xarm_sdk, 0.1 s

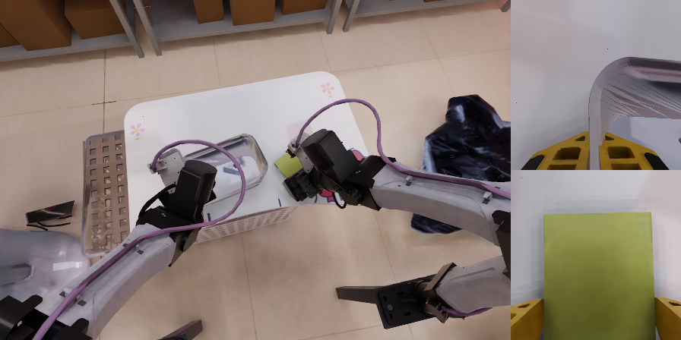R 326 -123 20, 44 20 -87, 43 -90 1, 74. L 355 150 46, 68 6 -73, 25 -96 15, 2. Camera 100 45 714, 35 -7 -93, -21 -98 0
right.set_servo_cartesian([325.5, -123.5, 20.1, 179.5, -29.1, 25.9])
right.set_gripper_position(662)
left.set_servo_cartesian([354.9, 150.1, 46.3, 168.1, -41.6, 22.5])
left.set_gripper_position(22)

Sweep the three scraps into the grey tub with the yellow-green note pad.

right.set_servo_cartesian([323.3, -126.9, 14.6, 179.6, -29.0, 25.6])
right.set_gripper_position(290)
left.set_servo_cartesian([353.9, 149.6, 44.5, 167.6, -41.0, 22.7])
left.set_gripper_position(0)
